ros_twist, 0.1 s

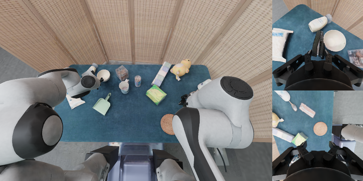R 334 -244 316, 0 0 -100, -100 -2 0, 85. L 577 344 92, 38 26 -89, 64 -77 5, 46. Camera 213 -18 869, 39 4 -92, 7 -100 -1

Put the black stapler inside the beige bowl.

right_twist: {linear: {x: 0.000, y: 0.000, z: 0.000}, angular: {x: 0.00, y: 0.00, z: 0.00}}
right_gripper: {position: 0.085}
left_twist: {linear: {x: 0.015, y: -0.008, z: 0.117}, angular: {x: -0.19, y: 0.28, z: -0.01}}
left_gripper: {position: 0.006}
